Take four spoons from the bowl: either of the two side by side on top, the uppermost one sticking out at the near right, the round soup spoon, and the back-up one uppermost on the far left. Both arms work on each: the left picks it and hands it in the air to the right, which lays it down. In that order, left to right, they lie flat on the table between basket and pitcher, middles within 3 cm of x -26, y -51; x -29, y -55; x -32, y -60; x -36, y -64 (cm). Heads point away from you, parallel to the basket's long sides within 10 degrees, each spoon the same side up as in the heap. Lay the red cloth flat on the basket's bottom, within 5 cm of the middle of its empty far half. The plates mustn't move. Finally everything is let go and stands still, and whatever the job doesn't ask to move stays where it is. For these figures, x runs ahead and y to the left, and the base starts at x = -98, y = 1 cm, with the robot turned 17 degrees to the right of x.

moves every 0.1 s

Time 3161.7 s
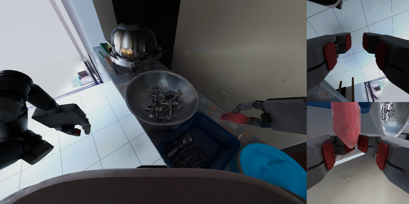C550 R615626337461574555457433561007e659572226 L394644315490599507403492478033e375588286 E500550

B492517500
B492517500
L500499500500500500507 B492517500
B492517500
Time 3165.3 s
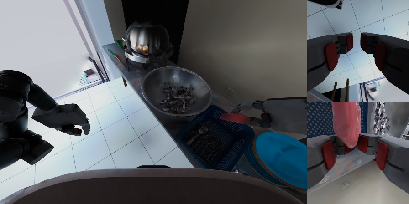C551 R619629335461574555457433561007e663575224 L397647312490599507403491478024e379592284 E500550

L500500500500500500508
hold
hold
L500499500500500500509
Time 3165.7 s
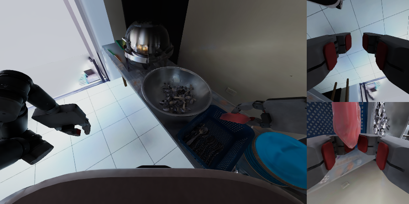C551 R619629335461574555457433561007e663575224 L397647312490599507403491478033e379592284 E500550

hold
hold
L500500500500500500505
hold
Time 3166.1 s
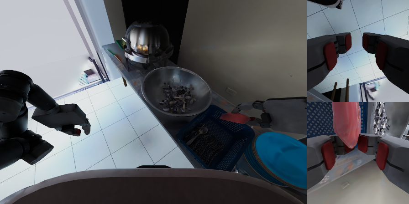C551 R619629335461574555457433561007e663575224 L397647312490599507403491478029e379592284 E500550

hold
L500499500499500500506
L500499500500500500506
hold
